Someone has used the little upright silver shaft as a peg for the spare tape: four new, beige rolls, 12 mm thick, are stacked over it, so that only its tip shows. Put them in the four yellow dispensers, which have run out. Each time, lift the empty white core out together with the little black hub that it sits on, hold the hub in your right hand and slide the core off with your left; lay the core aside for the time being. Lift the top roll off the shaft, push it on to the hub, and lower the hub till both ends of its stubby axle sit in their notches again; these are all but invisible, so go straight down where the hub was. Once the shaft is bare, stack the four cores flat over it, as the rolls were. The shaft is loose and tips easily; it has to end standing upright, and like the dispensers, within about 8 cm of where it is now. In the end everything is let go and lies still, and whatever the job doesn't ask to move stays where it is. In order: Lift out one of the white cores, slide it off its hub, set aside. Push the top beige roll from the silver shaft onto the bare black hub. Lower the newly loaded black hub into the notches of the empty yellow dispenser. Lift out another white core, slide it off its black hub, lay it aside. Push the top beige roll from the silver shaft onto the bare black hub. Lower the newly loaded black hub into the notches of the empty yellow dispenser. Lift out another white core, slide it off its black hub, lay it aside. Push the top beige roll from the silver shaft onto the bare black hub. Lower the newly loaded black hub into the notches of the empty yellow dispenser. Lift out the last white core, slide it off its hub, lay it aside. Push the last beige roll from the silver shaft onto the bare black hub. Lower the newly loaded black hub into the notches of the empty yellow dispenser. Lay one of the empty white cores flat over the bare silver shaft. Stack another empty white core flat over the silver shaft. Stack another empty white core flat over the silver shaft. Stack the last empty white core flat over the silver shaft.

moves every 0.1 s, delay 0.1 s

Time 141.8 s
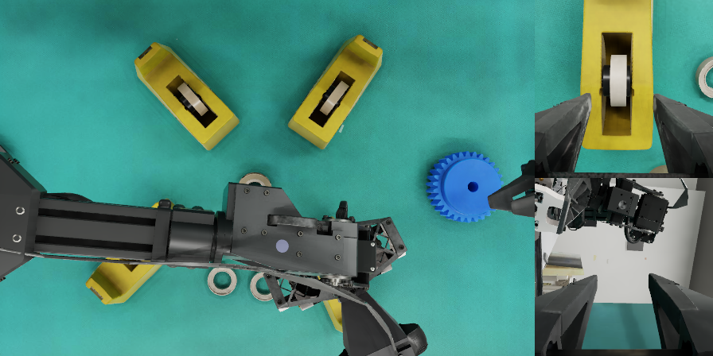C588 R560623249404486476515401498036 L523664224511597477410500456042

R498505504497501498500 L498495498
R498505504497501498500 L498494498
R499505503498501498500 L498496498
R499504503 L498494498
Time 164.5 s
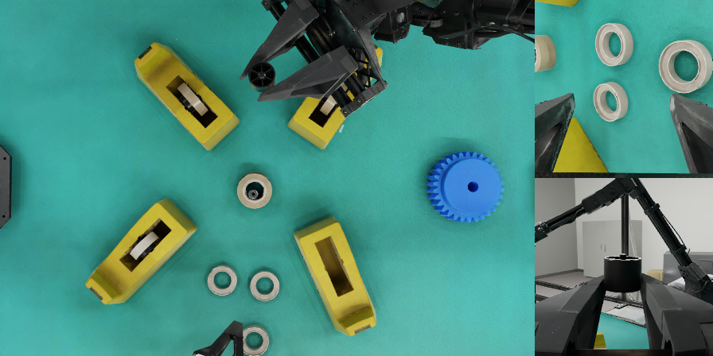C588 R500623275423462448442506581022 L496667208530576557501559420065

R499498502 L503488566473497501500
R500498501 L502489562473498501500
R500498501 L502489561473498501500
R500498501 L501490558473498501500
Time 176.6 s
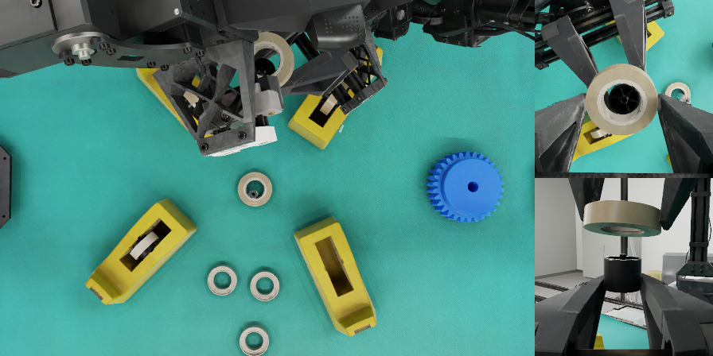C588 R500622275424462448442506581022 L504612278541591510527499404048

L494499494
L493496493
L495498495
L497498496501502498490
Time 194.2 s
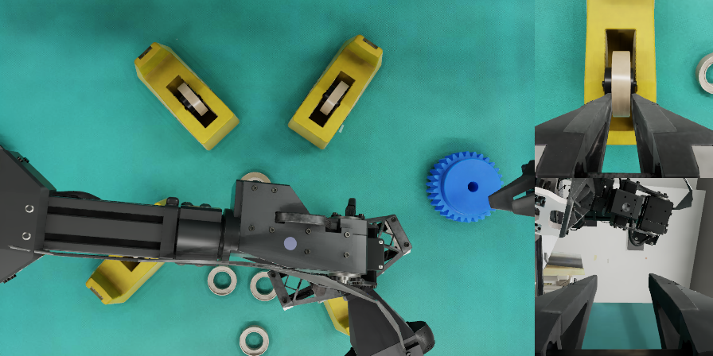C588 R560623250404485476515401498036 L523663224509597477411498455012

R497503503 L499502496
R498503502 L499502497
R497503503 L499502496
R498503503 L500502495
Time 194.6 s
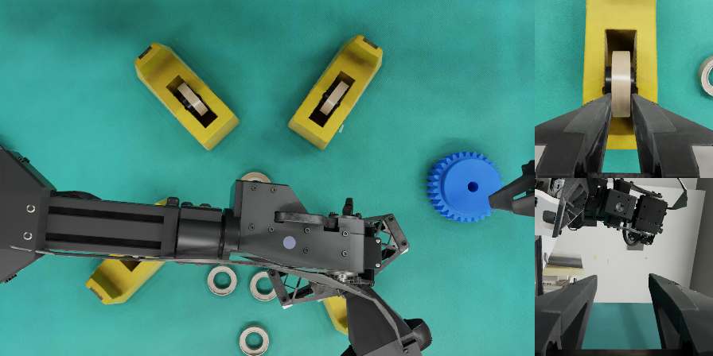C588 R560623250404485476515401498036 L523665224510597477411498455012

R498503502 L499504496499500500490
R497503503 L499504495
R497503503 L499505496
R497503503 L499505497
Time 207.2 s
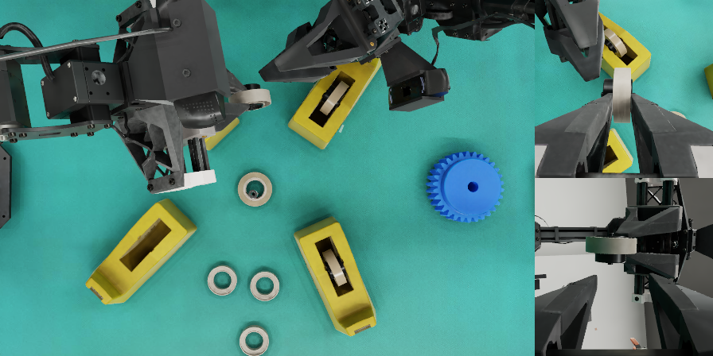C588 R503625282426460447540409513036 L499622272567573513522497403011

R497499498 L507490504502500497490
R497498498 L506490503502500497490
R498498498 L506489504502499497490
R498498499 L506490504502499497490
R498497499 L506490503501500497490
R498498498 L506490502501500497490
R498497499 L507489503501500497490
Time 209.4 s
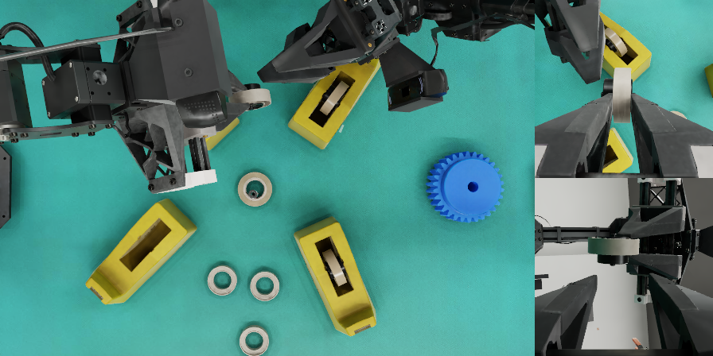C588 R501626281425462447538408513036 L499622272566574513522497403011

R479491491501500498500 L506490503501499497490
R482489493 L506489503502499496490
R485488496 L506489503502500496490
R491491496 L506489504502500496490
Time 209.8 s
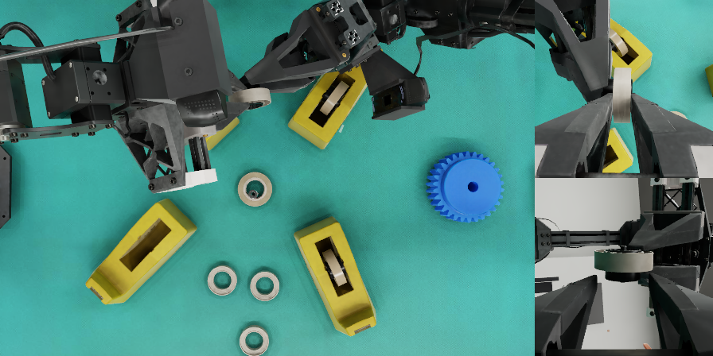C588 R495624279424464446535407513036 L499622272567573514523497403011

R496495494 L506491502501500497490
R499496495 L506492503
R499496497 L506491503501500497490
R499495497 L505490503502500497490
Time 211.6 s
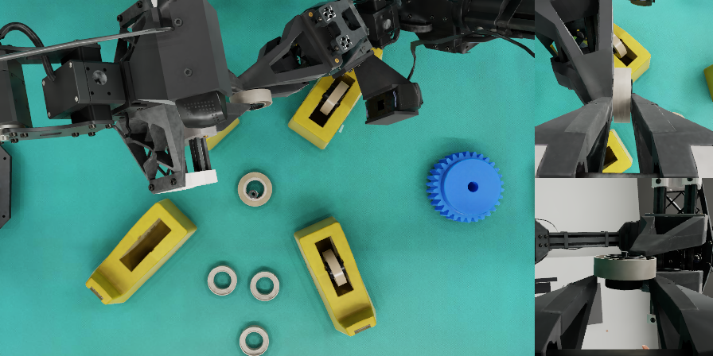C588 R494624278424464446535407513036 L499622272567573513522497403011

R499496499 L505490503502500497490
R500497498 L506492502
R500496499 L505491503
R499497500 L506491503501500497490
R500496498 L506491503501500497490
R500497499 L505491502501500497490
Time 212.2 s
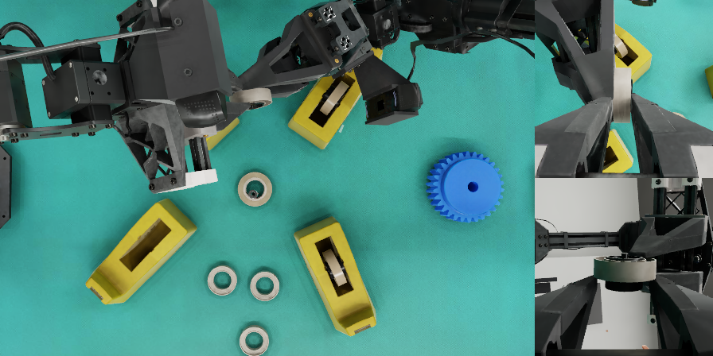C588 R494624277424464446535407513036 L499622272567573513522497403011

R499496499 L506491503502500497490
R500497498 L506490504502500497490
R503497498500500502500 L506491504502500497490
R506498500499500503500 L505492504
R505498499 L506489503501500497490
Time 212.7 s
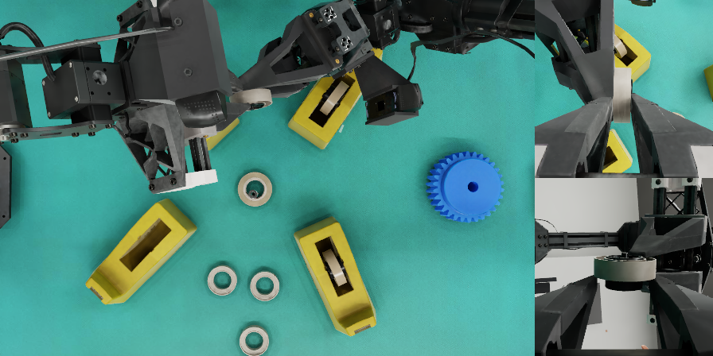C588 R495624277424463446536408513036 L499622272567573513522497403011

R503498499 L505490504502500497490
L505491504502499497490
L506490504502499497490
R501498500 L505491504501499497490
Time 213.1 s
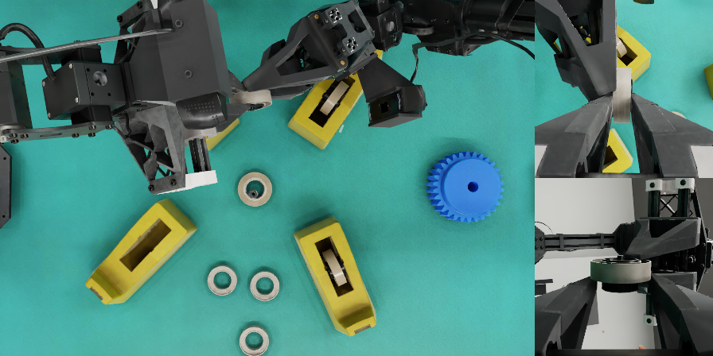C588 R495624277425462446537408514036 L499622272567573513522497403011

R500498501 L506491504501500497490
L506489503501500497490
L506491504502500497490
L506490505502499497490
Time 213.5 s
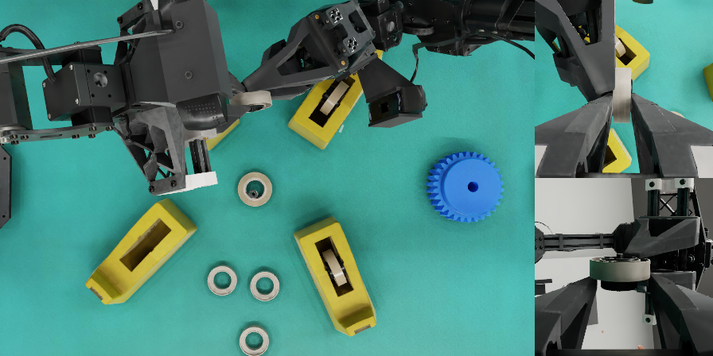C588 R496624277425461446537408514036 L499622271566574513522497403011

L506490505502499497490
L506490504501500497490
L506491503501500497490
L506491504501499497490
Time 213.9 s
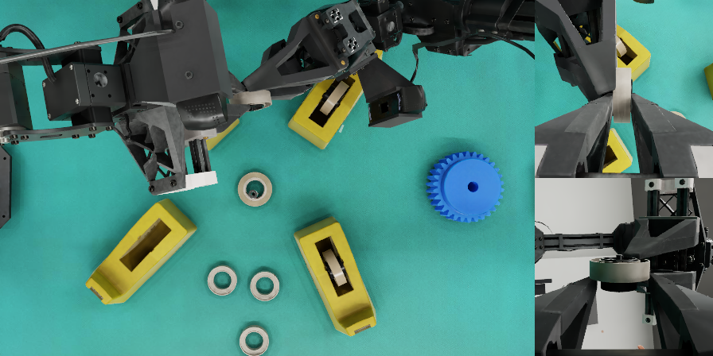C588 R496624277425461446537408514036 L499622271566574513522497403011

L506490505502499497490
L506490505502499497490
L506490504502500497490
L506490504501500497490
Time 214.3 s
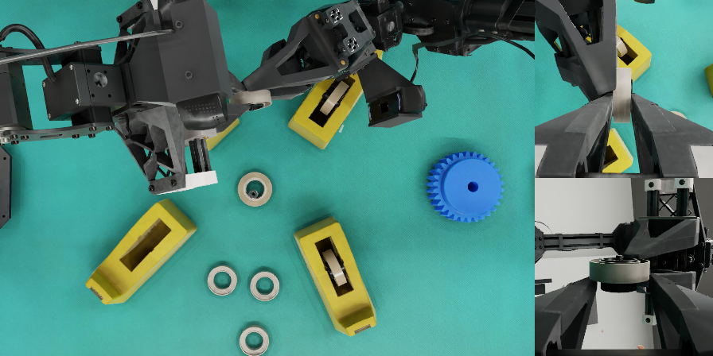C588 R496624277425461446537408514036 L499622272566574513522498403011

L506490504501499497490
L505490504501499497490
L506490504502500496490
L506490505501500497490
L506490504502500497490
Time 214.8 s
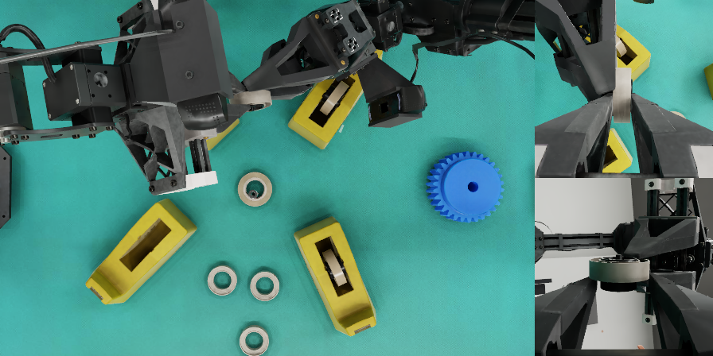C588 R496624277425461446537408514036 L499622271567573513522497402011

L505490504501499497490
L506490505502499497490
L505490505502499497490
L506490504501499497490
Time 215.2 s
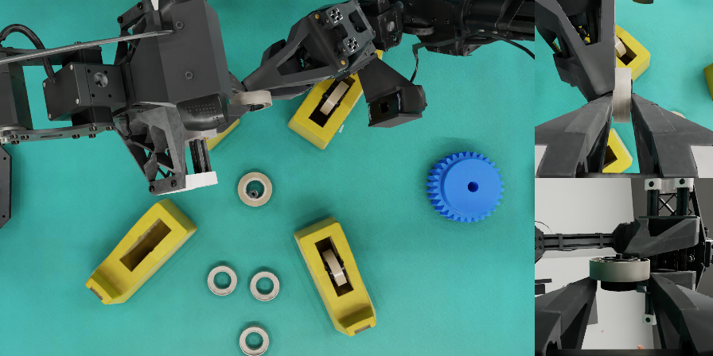C588 R496624277425461446537408514036 L499622272566574513522498403011

L506490504501500497490
L506490503501500497490
L506490505501499497490
L505490505501499497490
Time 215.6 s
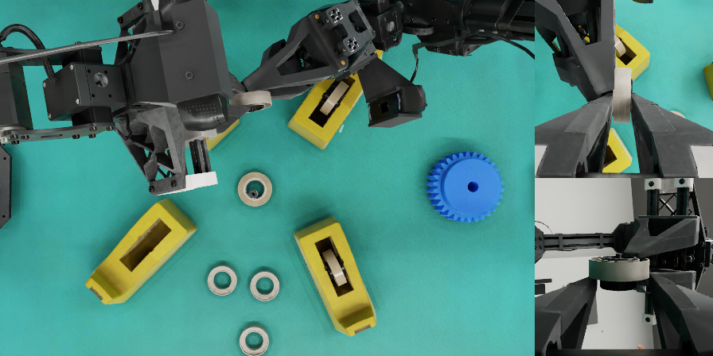C588 R496624277425461446537408514036 L499622271566574513522497402011

L505490504501499497490
R501500501501500500463 L506490505502499496490
R500500500500500500463 L506491505502499497490
R500498500500500501477 L505491504501499497490
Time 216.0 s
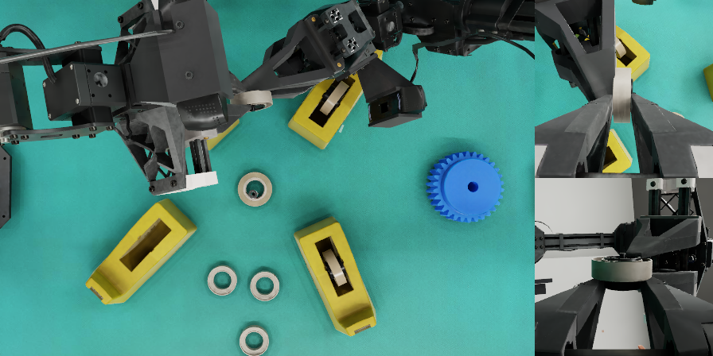C588 R495624277425462446537408514023 L500621272567573513522497403011

R501499499500500501478 L504490503501500497490
R501500501500500500478 L505491504501500497490
R500500500500500500478 L505492504
L504492504502499497490
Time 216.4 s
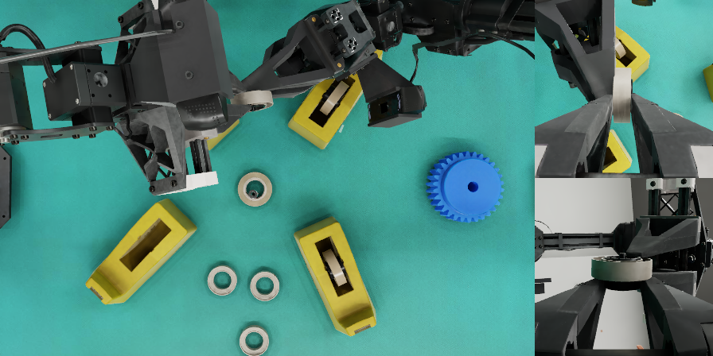C588 R496624277425461447538408513023 L500621271567573513522497402011

L505492504502499497490
L505491505501499497490
L505492503
L505492499501501498490
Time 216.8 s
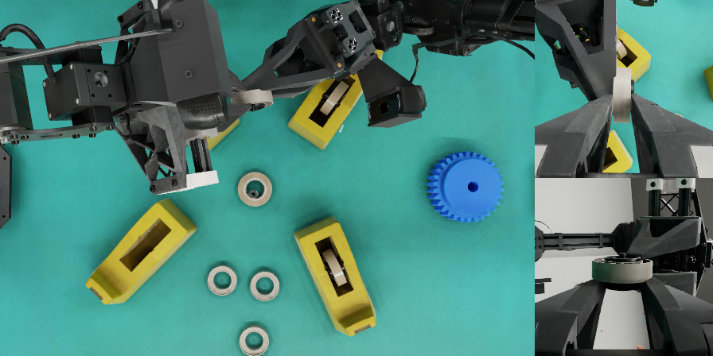C588 R496624277425461447538408513023 L500621272567573513522497403011

L506492495502502498490
L507492490502504498490
L507491485501505497490
L508493480501506498490
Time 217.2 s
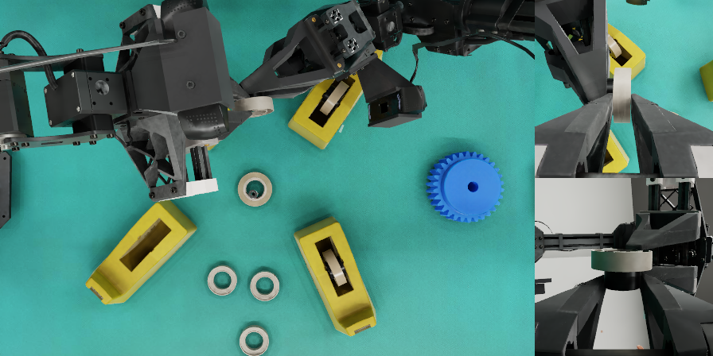C588 R496624277425462446538408513023 L500621268567573511519497402011

L508492475501507497490
L506499467502505499490
L502507462504502501490
R500501499489494492490 L496520453511500505490
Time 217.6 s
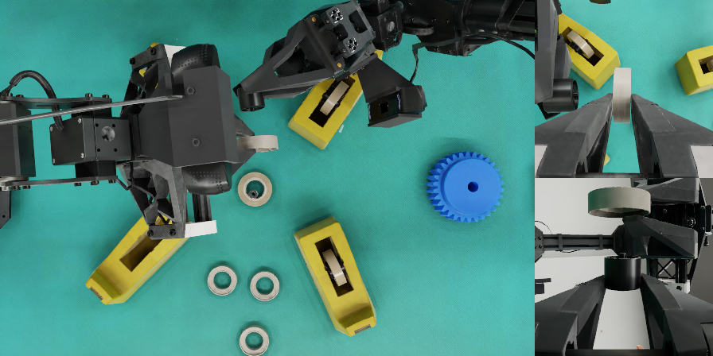C588 R496624277425461447536408516023 L500624255566575509515499401011

R500500501478489484490 L492529450519499509490
R499499501465482475490 L492531446524500510490
R499500502457478469490 L494528447525500509490
R499500502453476466490 L494528449525500508490
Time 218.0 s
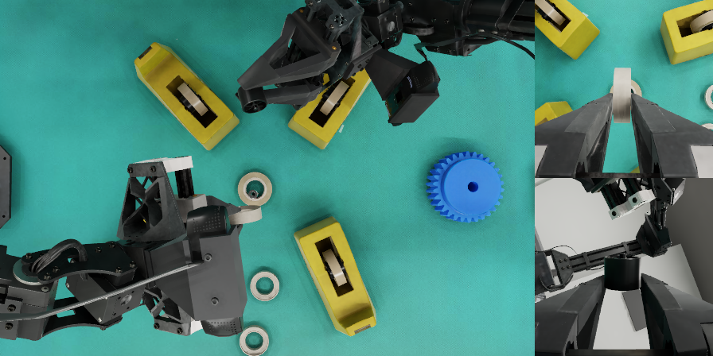C588 R496625276424461447505416555023 L495636239555579527516521404011

R499499502453476466490 L495527449524499508490
R499500502452476466490 L494527447523499508490
R498500501452475466490 L494528446522498508490
R498500500460479472490 L493529445522498508490
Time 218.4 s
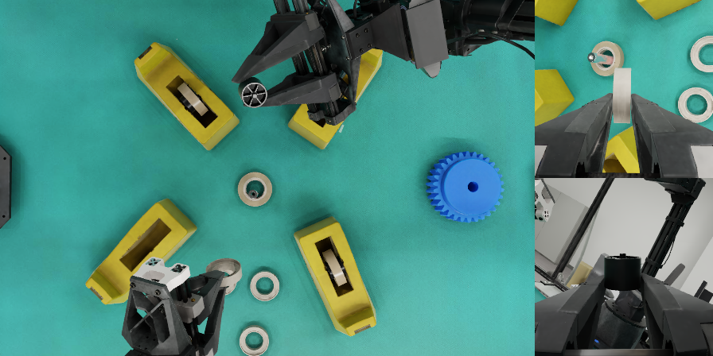C588 R497625274423462448456473585023 L490649221544575549511550414011

R498501500469483477490 L492530445522497509490
R499503502483491487490 L493531449520497508490
R499503501494496495490 L494532453519498507490
R498503501 L497533471512498503490
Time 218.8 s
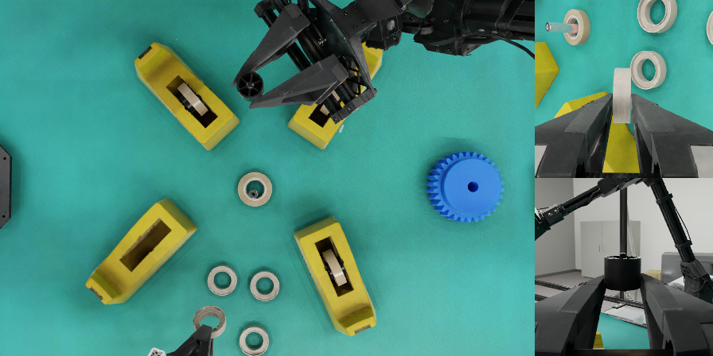C588 R498624273423462448442507581023 L485663204532565569504572430011

R498503501 L499532486505499500490
R498503500 L504524497
R497504501 L507516501499500496490
R498504500 L507507501499500496490
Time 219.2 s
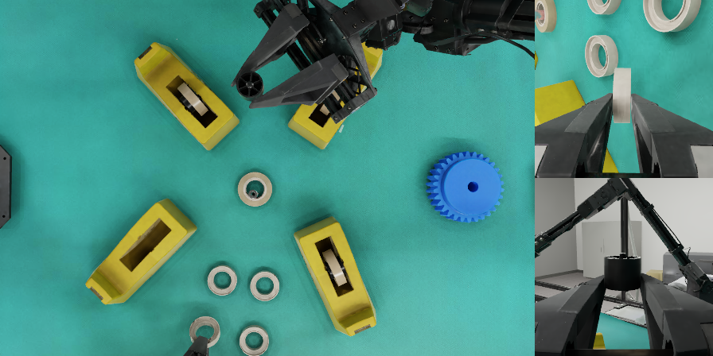C588 R498624273423462448442507581023 L483675201530562572503575434011

R498503501 L506499502
R498504502 L506496502
R498503501 L506495503
R498503501 L505494502
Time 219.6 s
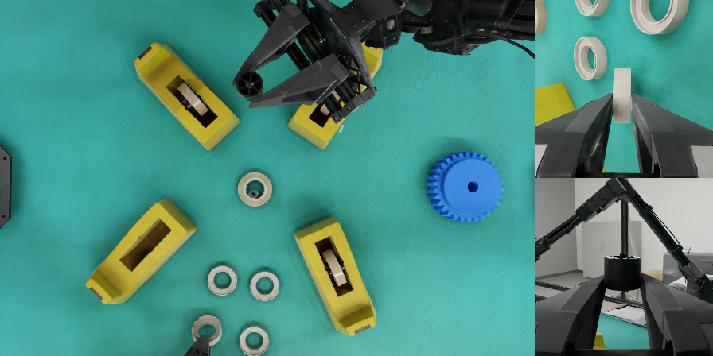C588 R498624273424462448442507581023 L484675201531562572503575434011

R498504501 L504495503
R498503501 L503496502
R498504501 L503496502
R498505500 L504495502
R498504502 L502497501
R498504501 L503496501
R498505501 L502496501
R498504500 L504496501
R499504501 L503497501
R498505501 L503496501
R498505501 L503496501
R498505500 L502496501
R498505501 L503496502
R498505501 L502497501
R498505501 L503497501
R498505501 L502496501
R498505501 L502496501
R498504501 L503496501
R498505501 L503496500
R498504501 L502496501
R498504501 L503495501500499499540
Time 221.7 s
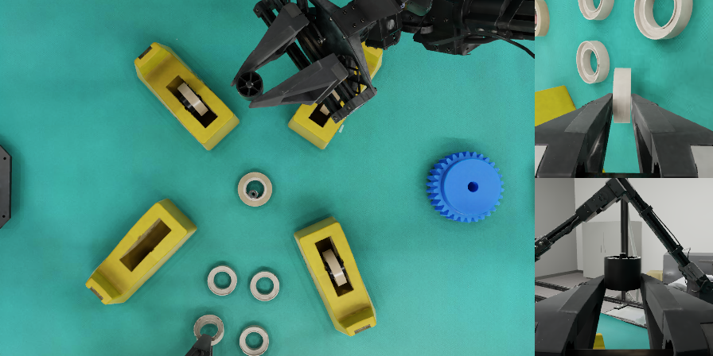C588 R498624273424462448442506581023 L484675201532562572504575434011

R499504500 L502497501500500499540
R499504501 L503496501500500499540
R498505501 L503497500500500499526
R498505501 L503496501500500499513
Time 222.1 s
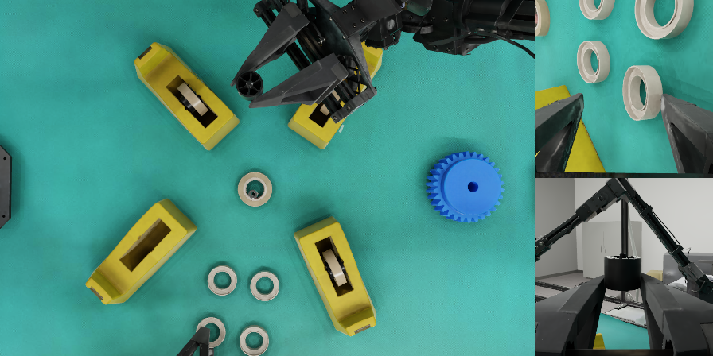C588 R498624273424462448442506581023 L484675201531562572504575434062

R498504500 L502497501499500499505
R499505500 L503497501
R498504501 L503496501
R498505501 L503496502
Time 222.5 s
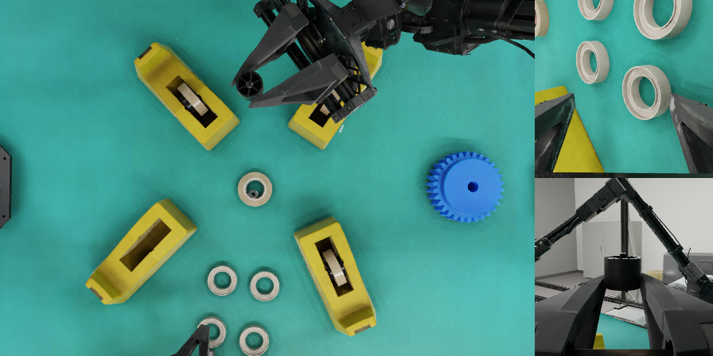C588 R498624273424462448442506581023 L484675201532562572504575434065

R499504500 L501486495
R499504500 L500477489499500498500
R498505501 L503473503492504500500
R498504501 L508474520486507502500
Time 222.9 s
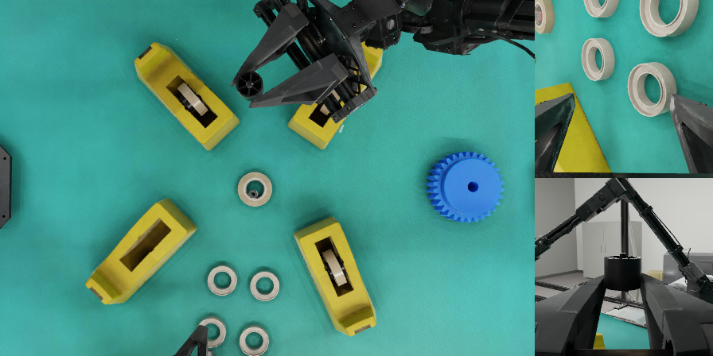C588 R498624273424462448442506581023 L483673201531563571502575434065

R499504501 L514477540479511505500
R499505502 L519482555476512506500
R499504501 L520484560473513506500
R499503500 L519485558472513506500
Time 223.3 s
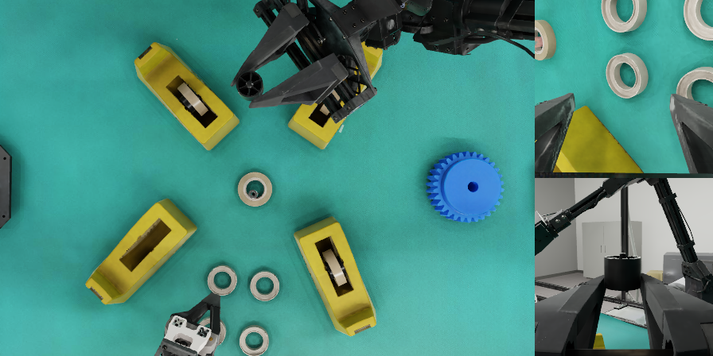C588 R498624273424462448442506581023 L488669216533582548484554418065

R499505500 L519485555472514506500
R498504501 L520484554471513505500
R498504500 L522484552472511505500
R499504501 L523484551472510504500
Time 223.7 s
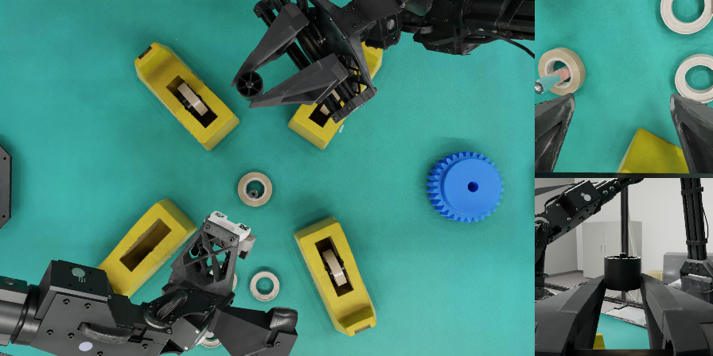C588 R498624273424462448442506581023 L493667234526596513462523410065

R498504500 L523486541476508502500
R498505501 L523486533480506500500
R498505501 L514501521488503501500
R498504500 L509510511494501500500
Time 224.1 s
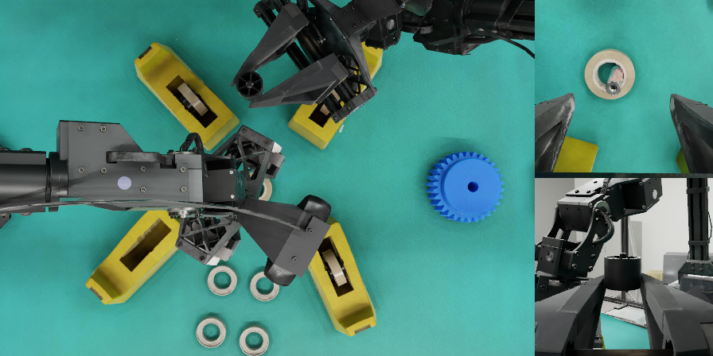C588 R498624273424462448442506581023 L498665248521597488454499411065

R498504501 L506508504
R498506501 L506502500
R498504501 L506499500
R498504500 L505499500
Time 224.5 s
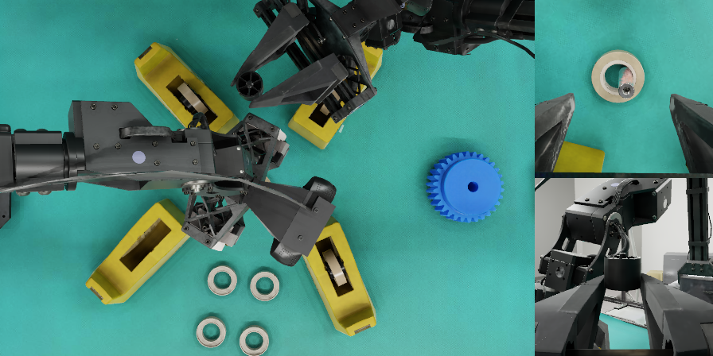C588 R498624273424462448442506581023 L498667248521597487453498412065

R498504500 L505498500
R498504501 L505499499
R498505501 L504499499
R498504501 L504498500
R498505500 L505498501
R498504501 L505498500
R498504501 L504498500
R498504500 L505498500
R498504501 L505498500
R499504501 L504499500
R498505501 L505498500
R498505501 L504499499
R499503501 L505498500
R499504501 L504498500
R498505500 L505499499
R498504501 L505497500
R498504500 L504498500
R498505501 L505498499
R498503501 L505499501
R499504501 L505497500
R499504501 L504498499
R498505500 L503509500
R498505501 L501518500499500499500
R499504501 L502528502
R499504500 L503531503
R498504501 L504527503500500499500
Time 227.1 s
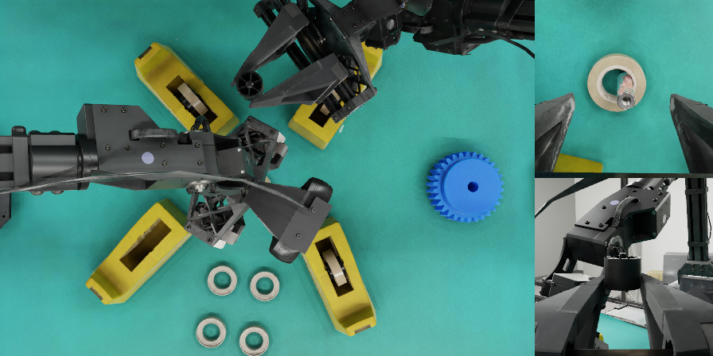C588 R498624273424462448442506581023 L498676248521597486453498412065

R498504501 L503524502
R498505501 L504517501
R498504502 L503514501
R499505501 L503507501
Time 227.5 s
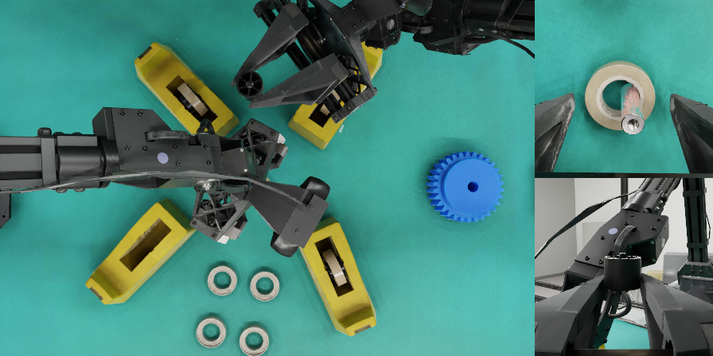C588 R498624273424462448442506581023 L498682249521597487453498412065

R499504501 L503503500
R498504501 L501502500
R498504501 L503500501
R498504501 L503500500
R498505501 L503499501
R498505501 L503500500
R498505500 L503500500
R498504501 L502500501
R498504501 L503500500
R499504501 L502500500
R498503501 L503499500
R498505501 L503499500
R499504501 L502500500
R498504500
R498505501 L502500500
R498505501 L503500501
R498504501 L503500501
R498505501 L503500500
R499504501 L502500500
R499505500 L503499500
R499504501 L503499500
R498504501 L502500500
R498505501 L502500500
R498504501 L503499500
R498505502 L503499500
R499505500 L502500500
R499504507 L506498500500500497460
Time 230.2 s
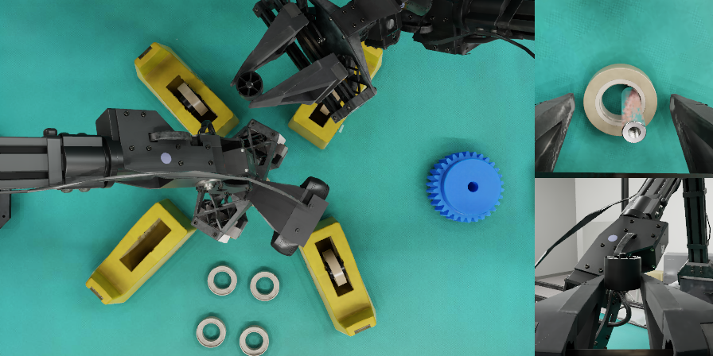C588 R497624273424462448441506581023 L498682249521597487453498412065

R499504513 L508497500500500497460
R499504517 L505498501500500498460
R499504517 L505497500500500498460
R499504510 L505499500500501498460
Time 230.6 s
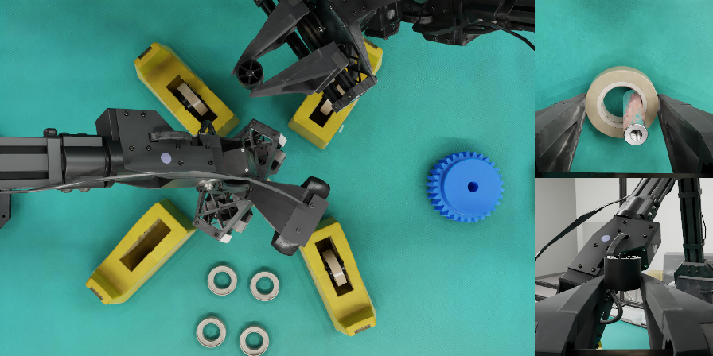C588 R498624277424462448442506581023 L499682249522597487453499412047

R499503505 L504499500500500499460
R499503502 L505489497500500498490
R498504502 L505479493500501497490
R498505502 L506467493500501497490
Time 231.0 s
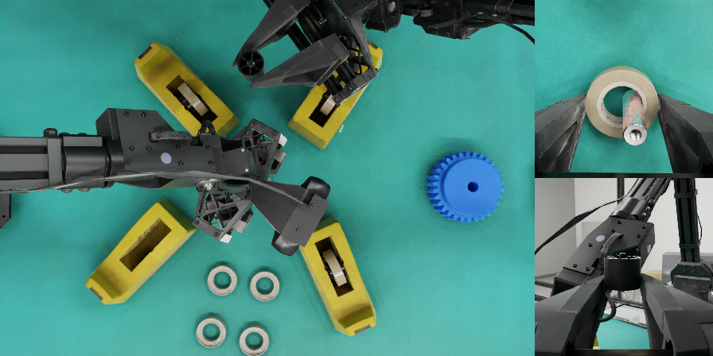C588 R498624278424462448441506581023 L498682249521597487453498412047

R499503502 L508456495500501495490
R499502501 L505442498500500495490
R499502502 L501433500500500495490
R499503502 L479439502500500497490
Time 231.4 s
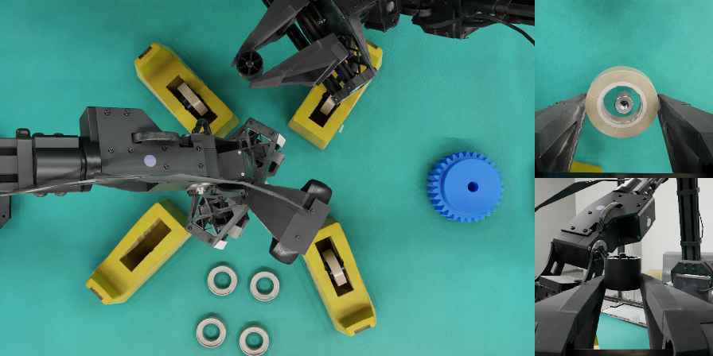C588 R498624278424462448441506581023 L497668248521597487453498412047

L460449504500501498490
L466447508499491496490
L480441511498482494490
L495436510498475492490
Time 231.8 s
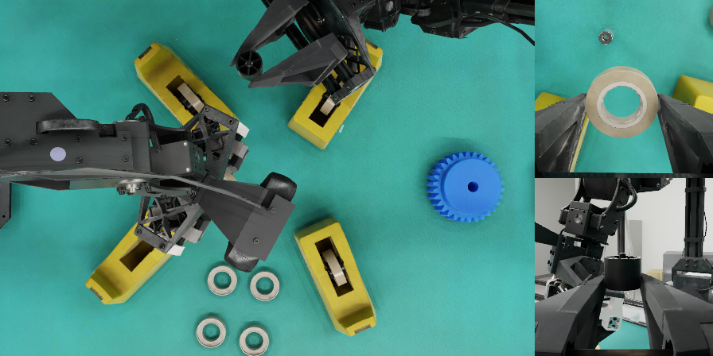C588 R497624278424462447441506581023 L487650250525596488462499408047

L503435510498472491490
L509433510499471489490
L510433510499472489490
L512436513500472490490
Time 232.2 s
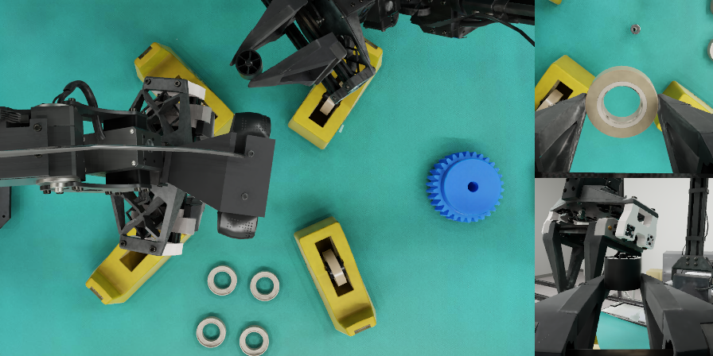C588 R497625279424462448441507581023 L488631255534594498499499400047

L513440518501472491490
L519450532502479493490
L523459545502487494490
L524478550501493496490
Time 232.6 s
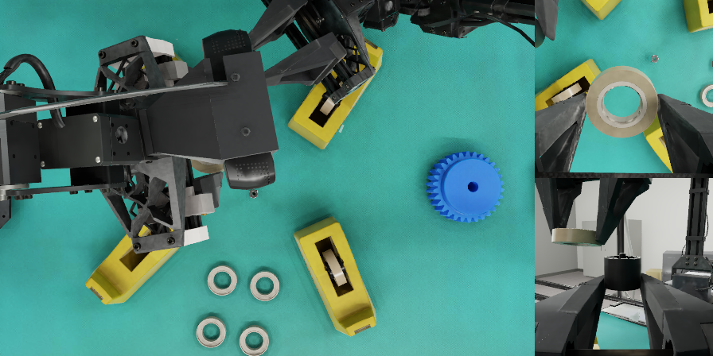C588 R497625279424462448441506581023 L494615264540591509525499403047

L523490549501496497490
L520496536
L516498527
L511496515
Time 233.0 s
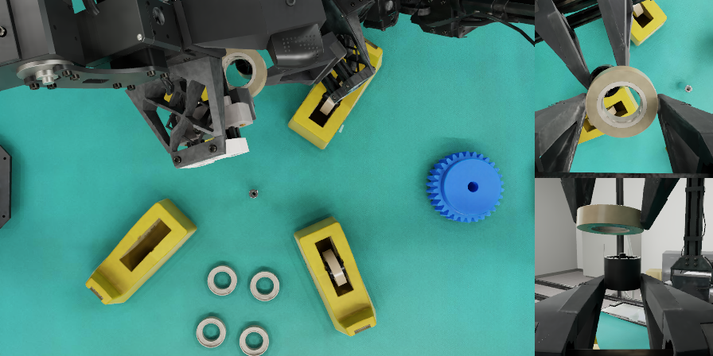C588 R497625279423462448442506581023 L499614278540591511529499404047

L508495507
L507494502
L506493502
L506493502
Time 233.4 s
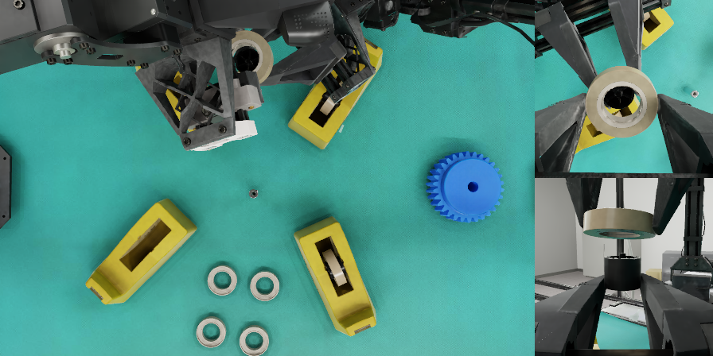C588 R497625279423462448442506581023 L500615279540591511529499404047

L505493502
L505495502
L503497501
hold
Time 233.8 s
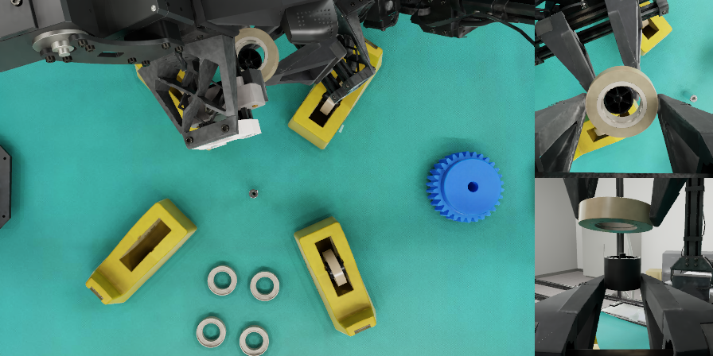C588 R497625279424463448441506581023 L501613279542590511529499404047

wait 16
L497502500
L495504499500500501490
L493506499499500502490
L490506499
L488506500500499503490
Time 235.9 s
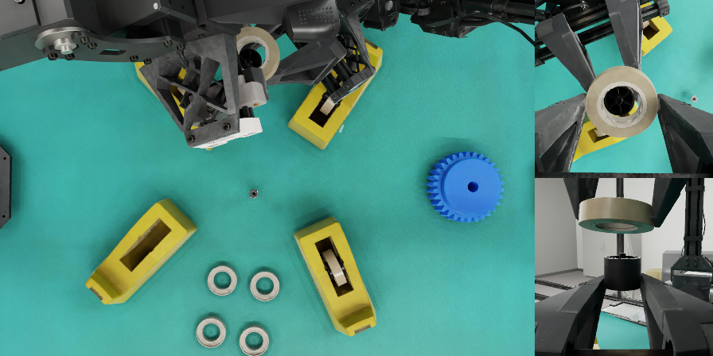C588 R497625279424463448441506581023 L500614280541591511529499404047

L490504499
L493505498
L494505498
L496507499
